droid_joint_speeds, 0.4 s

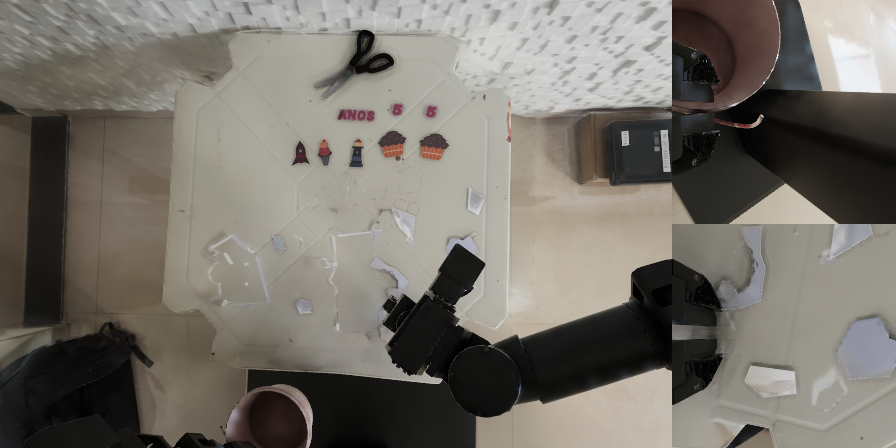R joints -80 -39 118 -145 -158 -56 -70, 224 -81 15, 1 0 -100, -57 -82 0, 12. L joints -12 104 -88 -152 -10 8 -28, -44 177 25, -32 -53 -79, -90 41 10, 10. Camera 315 -4 895, 7 6 -100, 2 -100 -5

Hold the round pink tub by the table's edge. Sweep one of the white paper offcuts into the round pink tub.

[0.00, 0.00, 0.00, 0.00, 0.00, 0.00, 0.00, 0.86, -0.03, -0.74, 0.06, 0.24, 0.16, 0.47, -0.30, 1.00]
